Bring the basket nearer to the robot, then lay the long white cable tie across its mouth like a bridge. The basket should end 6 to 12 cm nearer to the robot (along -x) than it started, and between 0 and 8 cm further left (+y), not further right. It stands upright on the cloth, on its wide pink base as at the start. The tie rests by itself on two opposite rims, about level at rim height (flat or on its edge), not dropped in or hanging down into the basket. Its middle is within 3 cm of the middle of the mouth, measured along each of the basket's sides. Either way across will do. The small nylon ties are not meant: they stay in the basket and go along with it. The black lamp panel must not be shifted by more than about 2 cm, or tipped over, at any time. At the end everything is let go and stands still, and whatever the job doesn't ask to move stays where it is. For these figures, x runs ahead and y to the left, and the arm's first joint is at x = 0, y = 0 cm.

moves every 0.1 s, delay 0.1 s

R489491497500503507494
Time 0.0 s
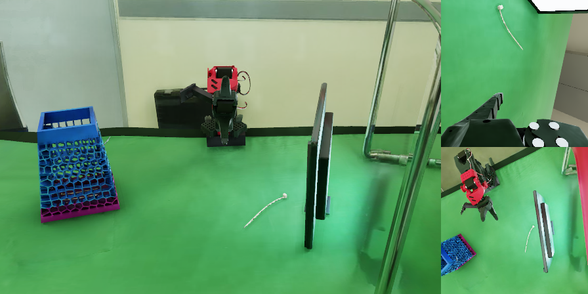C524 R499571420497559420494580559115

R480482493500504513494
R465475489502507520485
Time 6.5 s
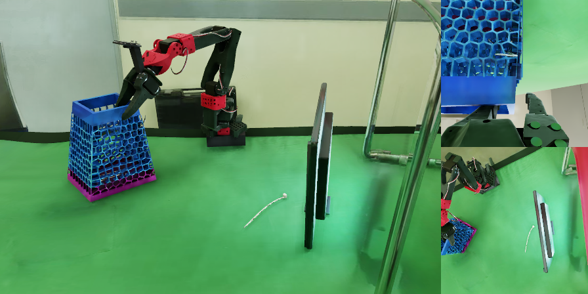C524 R450556419442563449433498574025

hold
hold
R503484500
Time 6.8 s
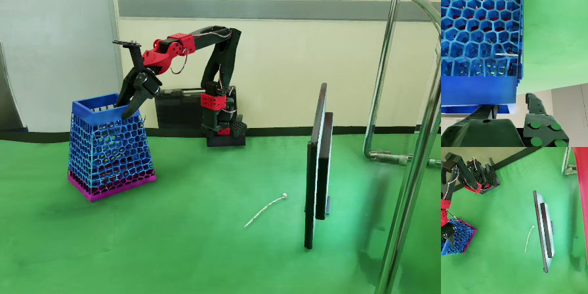C524 R450556419442563449433498574025

R505469498499499499500
R526476487498497490506
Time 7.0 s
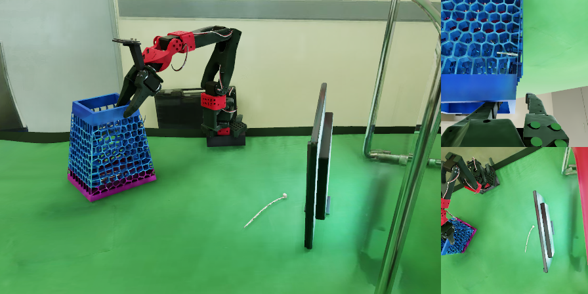C524 R451551419443565450433498574025

R550495478499496477506
R561512474503495473500
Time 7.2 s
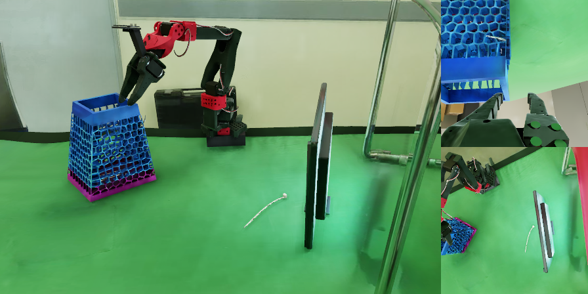C524 R460550416454574450435511575030

R561522476508497473500
R557536485512500475500
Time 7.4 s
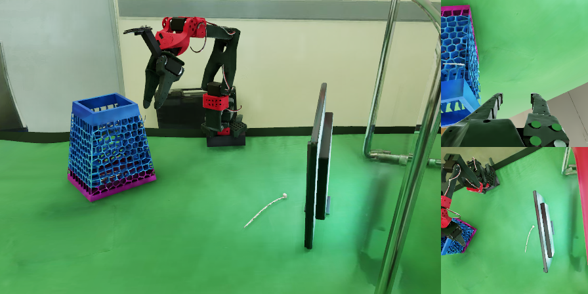C524 R473555412471583453438521576031

R552542493512502480500
R554545496513498485500
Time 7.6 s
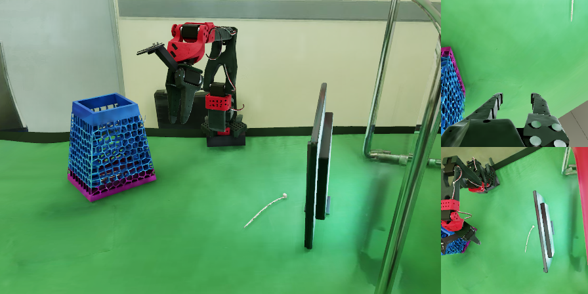C524 R483563410483591461444524580031

R557541493512492490500
R557539492513491493500
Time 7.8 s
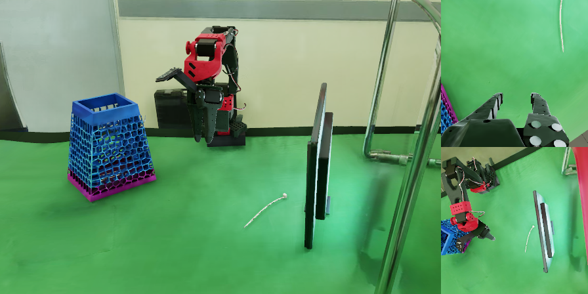C524 R494571408492594467443522579031

R556539492514492495500
R551534490510494497500
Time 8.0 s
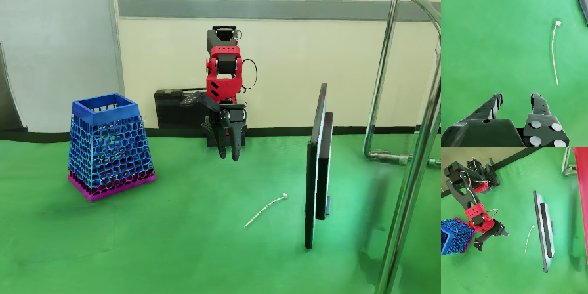C524 R505579407497598478441516579031

R545531491509495499500
R536527493507497500500
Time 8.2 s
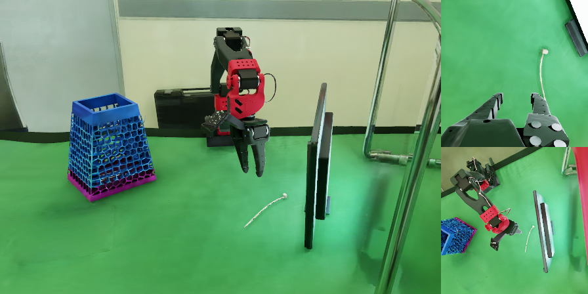C524 R514586405498599483439512578031

R529525495506498500500
R519521498504498501500
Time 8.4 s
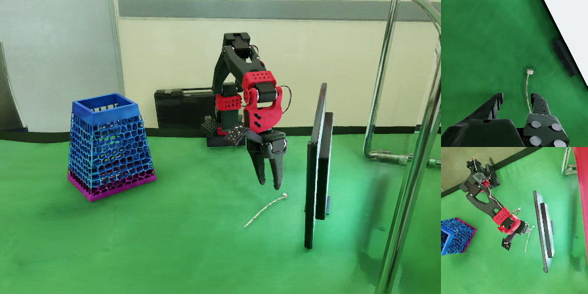C524 R520590403499599486439510579031

R513517499503498501500
R507509499
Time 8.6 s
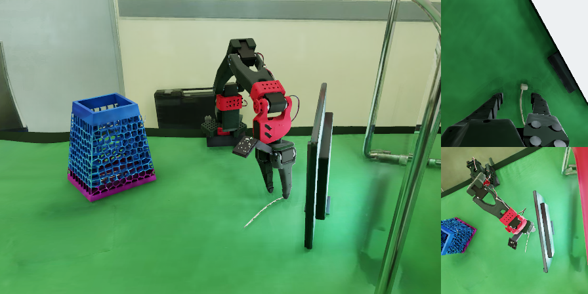C524 R522594403498599489438508578031

R504505501
R503504503
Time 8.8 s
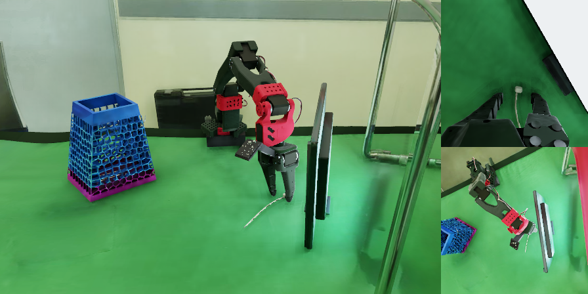C524 R522594402498599488438509578031

R503504503
R503504503
R503504503
R502504503
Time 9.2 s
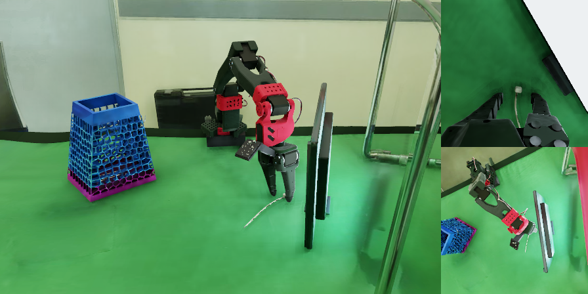C524 R522593402499599488438509578031

R501503502
R501503502
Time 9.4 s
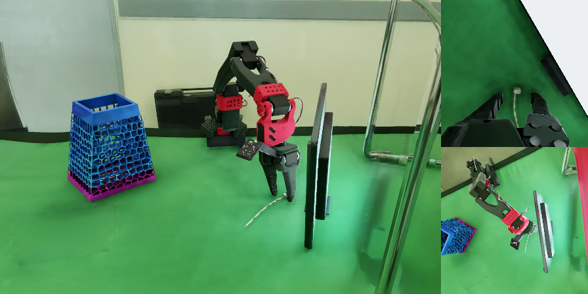C524 R523593402499599487438509578031

R501502502
R500502502
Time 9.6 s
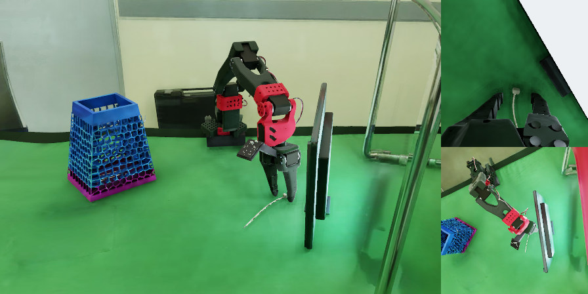C524 R523593402499599487438509578031

R500502502
R500502502
R500502501
R499502502
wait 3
R501497502
R502494503
R503495502500498500500
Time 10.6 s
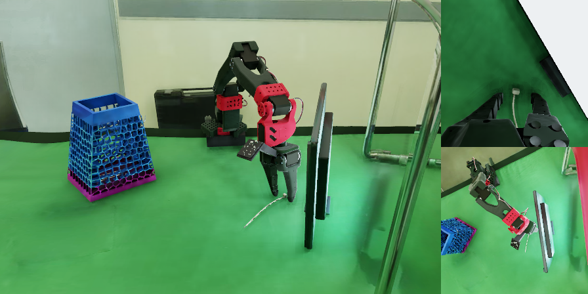C524 R523593402499599488438508578031

R503497502
R502499500
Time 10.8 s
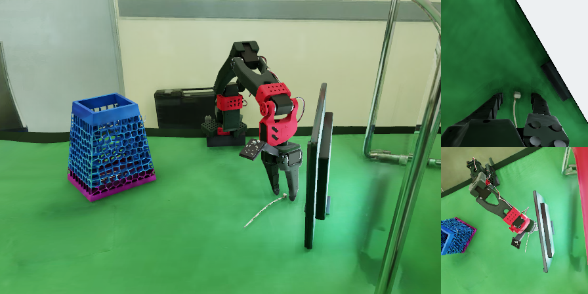C524 R524594403498599489437508577031

R501501499
R500500500499499500469
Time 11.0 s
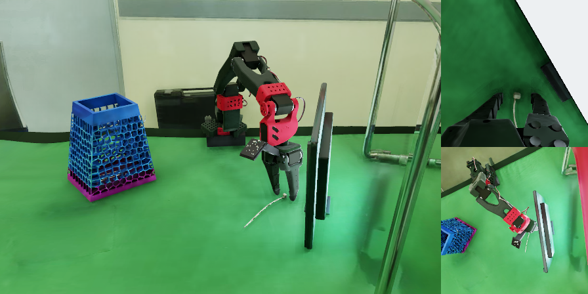C524 R524594403498599489437508577031

R500500501499499500469
R500500501500500500482
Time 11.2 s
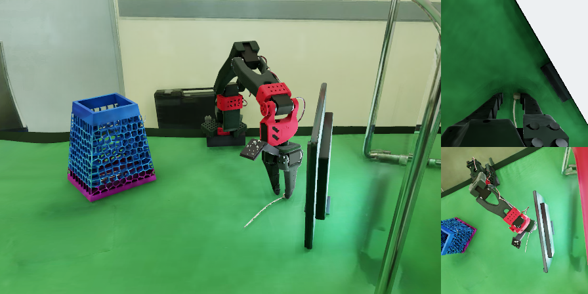C524 R524594403499599488437508577006

R500500501500500500494
R500500500500499500494
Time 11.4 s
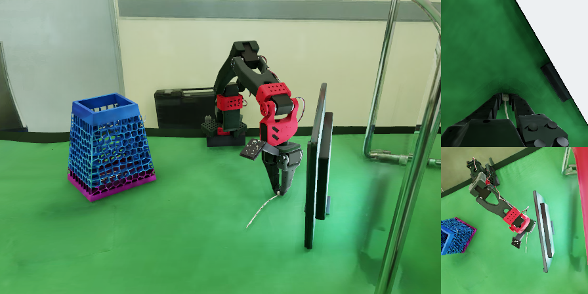C524 R524594403499599488437508577006

R500500501500499500494
R500492501
R500485501
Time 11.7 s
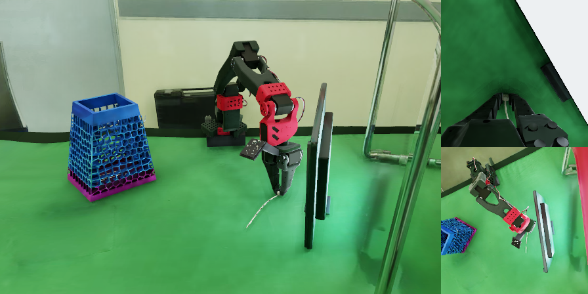C524 R524593403499599488437508577006

R500476499499501499494
R500468495496502498494
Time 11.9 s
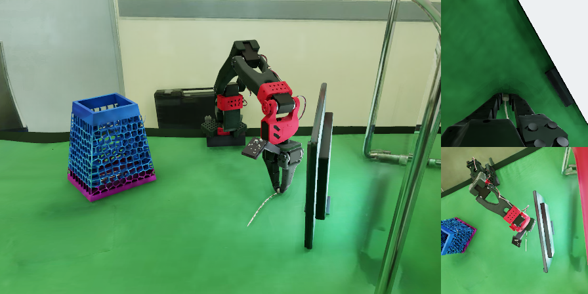C524 R524593407496600495436501577006

R502473490493501497494
R502481488493501497494
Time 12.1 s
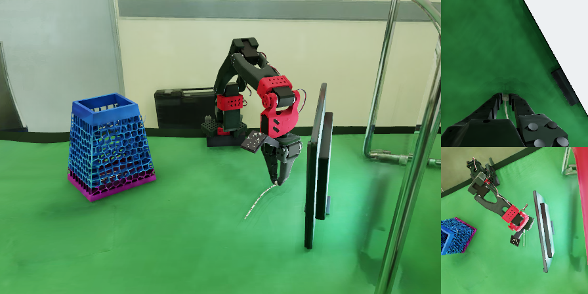C524 R524590407496600495436501577006

R501486489494501497494
R501487489493501497494
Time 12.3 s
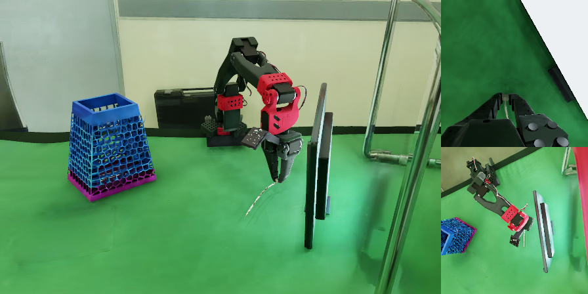C524 R524589407496600495436501577006

R501487489493501497494
R501487489493501497494
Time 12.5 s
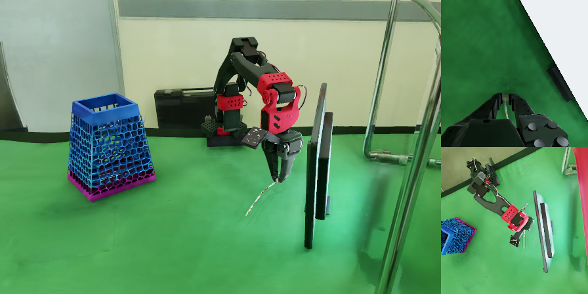C524 R524589406496600494436502577006

R500490492495501498494
R500494496497501499494
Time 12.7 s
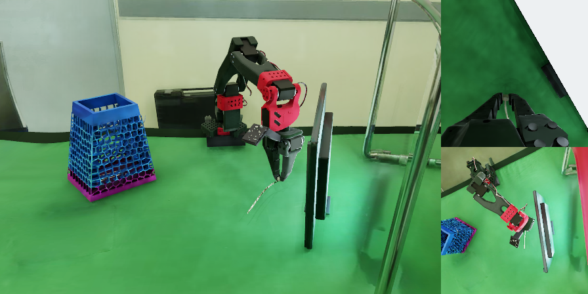C524 R525587405498600491436505576006

R500497498
R500498498
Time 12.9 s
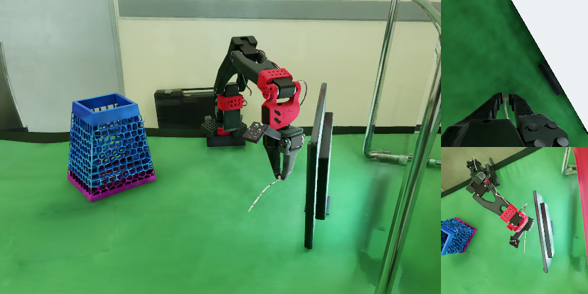C524 R525586405498600490436506576006

hold
hold
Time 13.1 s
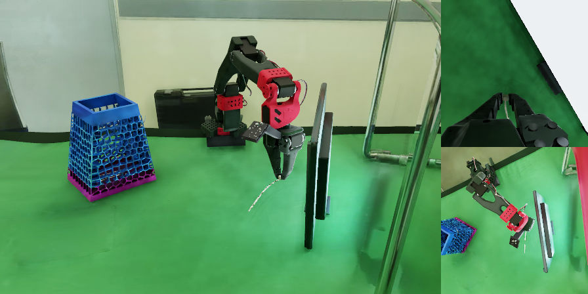C524 R525586405498599490436507576006

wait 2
R488489501497507499494
R475479502494514497494
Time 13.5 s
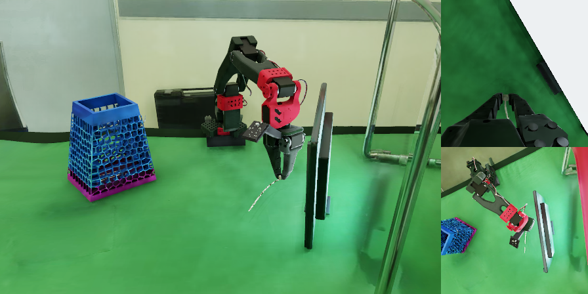C524 R524584405499599488437509578006

R462470502491522496494
R456466503490526496494
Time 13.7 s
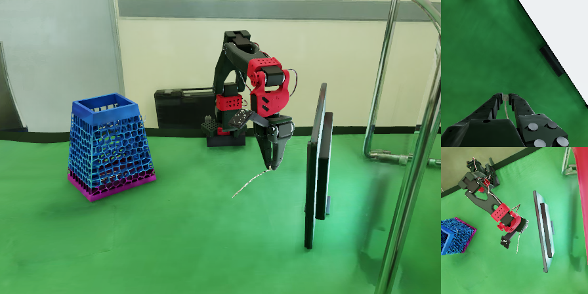C524 R516578405499599483450514585006

R454463503489528496494
R454465505489528497494
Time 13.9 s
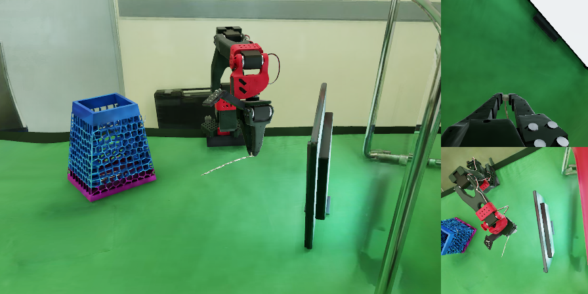C524 R507570405498596474468524592006

R454466507489528498494
R454468509489528498494
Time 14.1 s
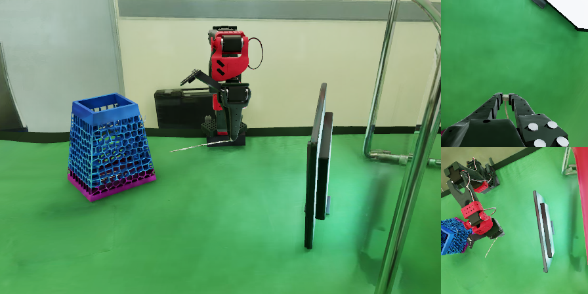C524 R498563406494594467487532594006

R455469508488528499494
R454468509488529500494
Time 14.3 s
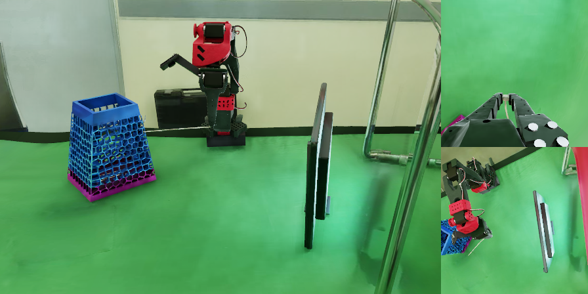C524 R489556408488591461506540592006

R453473512490529500494
R452477513490529500494
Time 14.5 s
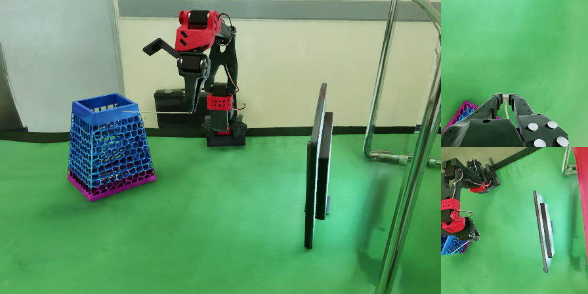C524 R479550410479588458524546585006

R453485515492529500494
R454492516494528499494
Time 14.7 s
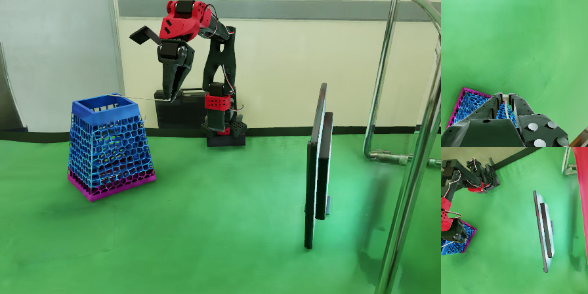C524 R470545413470585456540553575006

R459499514497524497494
R464502512498521497494
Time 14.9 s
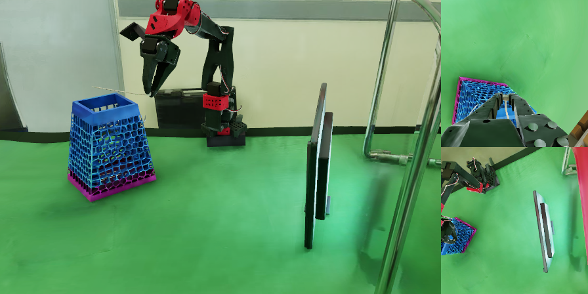C524 R461544416464584459553555565006

R472505509498517497494
R477505508499513497494
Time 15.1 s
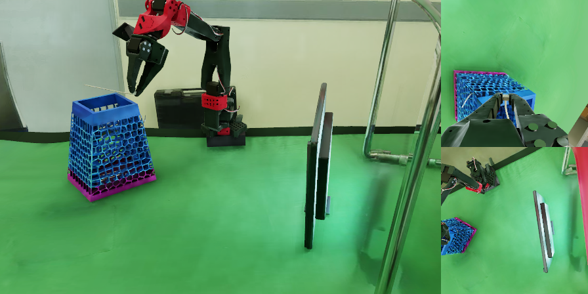C524 R455545418461584463562554557006

R487503504500507498494
R495502501500503499494
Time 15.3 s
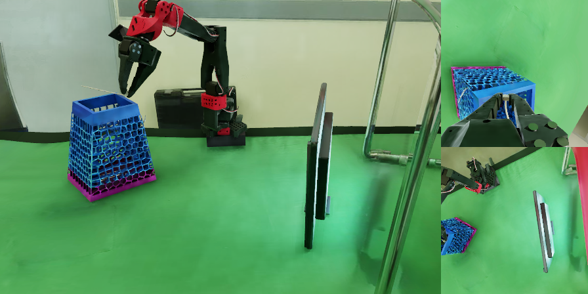C524 R452545418460584464565554554006

R498502500
R498502501
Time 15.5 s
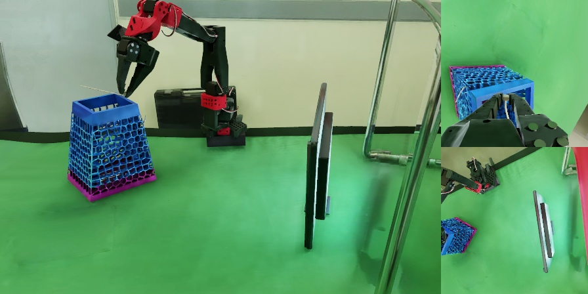C524 R452545418460584464565554553006

R498503501
R499502500
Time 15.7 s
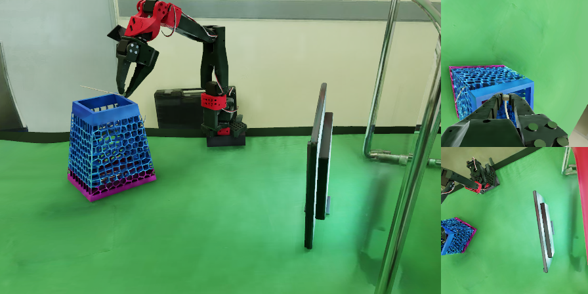C524 R452545419460584464565554553006

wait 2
R500506500
R500511500501500499494
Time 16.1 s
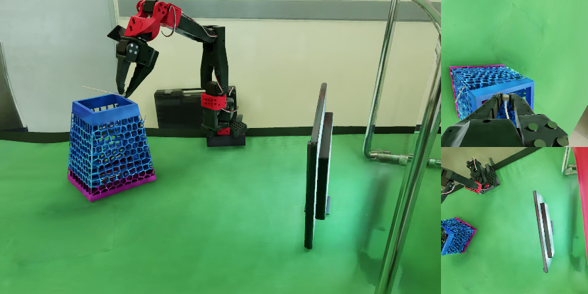C524 R452547419461585465566552553006

R500510501
R500506501
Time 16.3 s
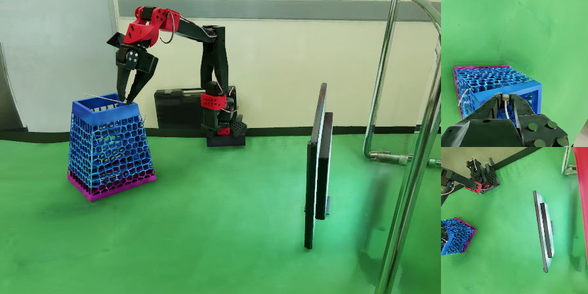C524 R452550419462586467567551554006

R500502500
hold
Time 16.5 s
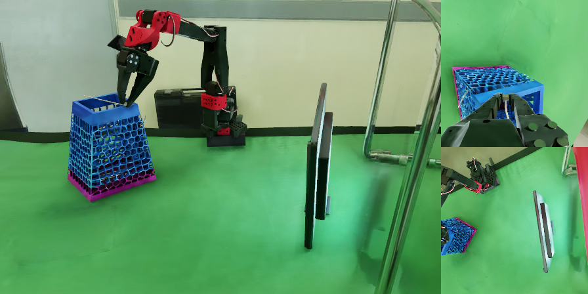C524 R452550419461585466567552554006

hold
hold
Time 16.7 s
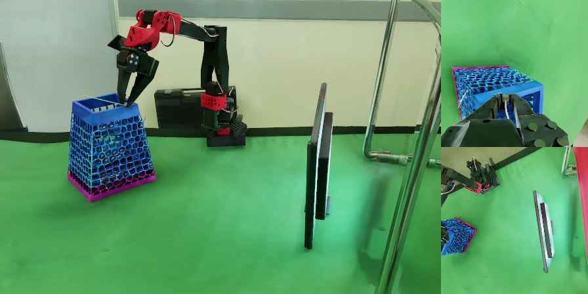C524 R452550419461585466567552554006

R500500500500500500516
R500501500500500500516
R500501500500500500513
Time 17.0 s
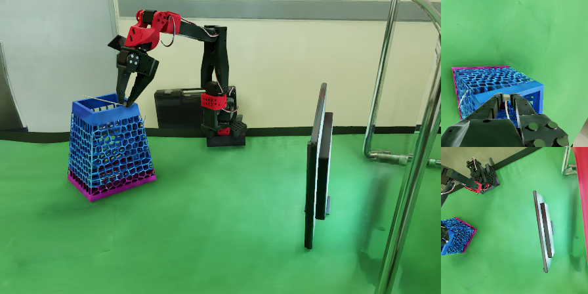C524 R452550419461585466567552554018

hold
hold
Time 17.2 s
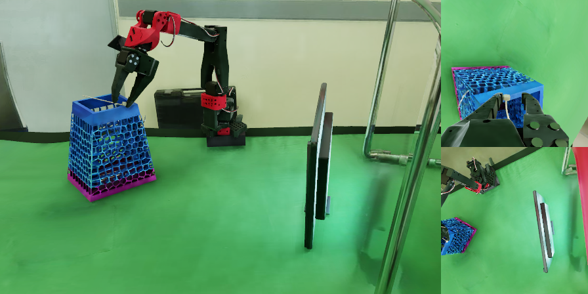C524 R452550419461585466566552554021

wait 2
R506494502500499500500
R511489504500498501500
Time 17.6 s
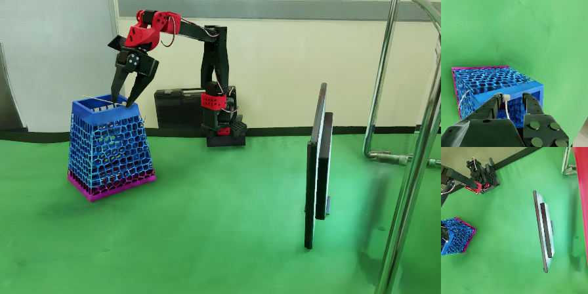C524 R452550419461585466566552554021

R519482503498495503510
R525477501496492505510
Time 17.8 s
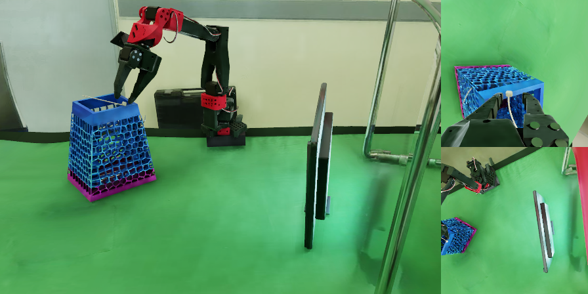C524 R454547421460584464566554553025

R527479498495490505516
R525483496495490505511
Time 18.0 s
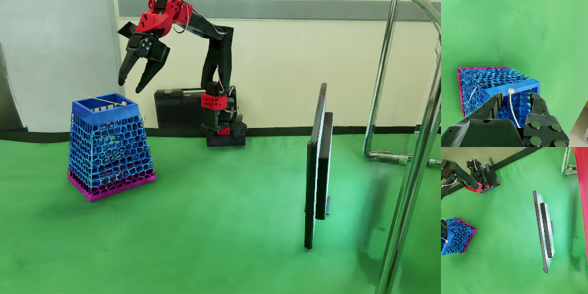C524 R460542420459581459560558555034

R515491497497493503506
R506497499499497501500
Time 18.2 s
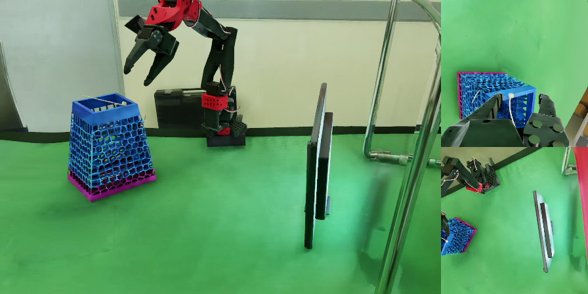C524 R463540420459579455556561556040

R503499499
R503498499
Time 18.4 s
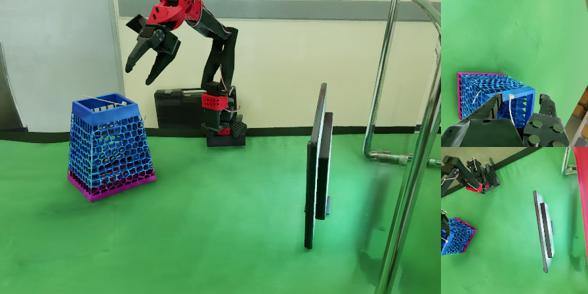C524 R463540420459580455556560556040

R503498499
R503498499
